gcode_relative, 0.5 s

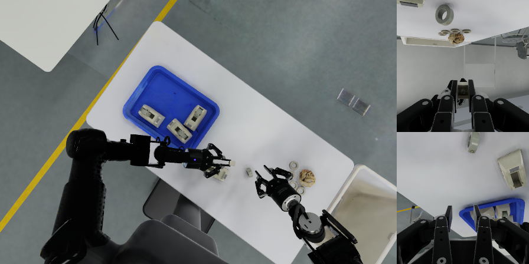R 342 -119 188, 22 51 -83, -92 40 1, 36. L 294 5 166, 42 -86 -29, 90 44 0, 17. Camera 306 148 1003, 3 2 -100, 56 -83 0

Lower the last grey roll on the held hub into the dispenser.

T1 G91 G1 X-2.6 Y-5.6 Z-1.3 A-0.9 B0.6 C-3.1 S35.8
T2 G91 G1 X0.0 Y0.0 Z0.0 A0.0 B0.0 C0.0 S13.1
